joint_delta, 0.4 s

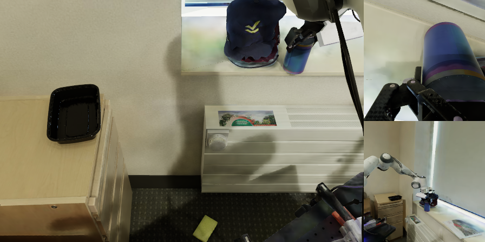R joints 4 48 -44 -103 68 143 -68, 573 -403 121, 30 -7 -95, 23 97 0, 76. Camera 48 376 741, 56 -35 -75, -53 -85 0

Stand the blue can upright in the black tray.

R502501497504496498504457
